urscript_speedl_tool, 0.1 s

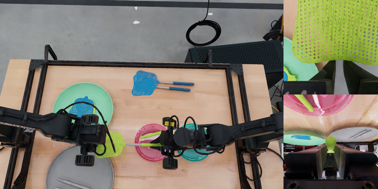R 49 902 164, -80 61 2, -3 -1 -100, 12. L -166 914 171, 27 96 0, -3 1 -100, 10. Camera 1021, 1 93 37, 100 -1 0

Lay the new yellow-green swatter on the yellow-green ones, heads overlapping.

speedl(in_tool([0.005, 0.001, 0.006, 0.00, 0.00, 0.00]), a=5) # right
rq_move(255) # right
speedl(in_tool([0.001, 0.000, 0.007, 0.00, 0.00, 0.00]), a=5) # left
rq_move(224) # left
